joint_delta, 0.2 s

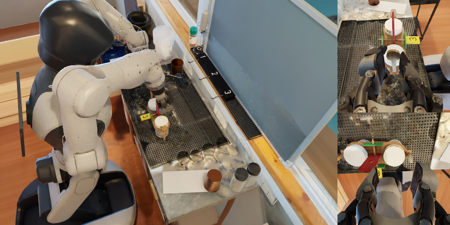R joints 90 -91 -56 -110 105 34 43, 346 -69 213, 22 -1 -97, -4 -100 0, 56. L joints -64 -49 82 -113 25 -38 48, 337 101 187, -4 -94 -35, -100 5 -2, 19. Camera 106 -749 1082, 22 58 -78, 93 -36 0

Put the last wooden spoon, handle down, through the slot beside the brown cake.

R500500500500500500500501 L507500500500503505501481
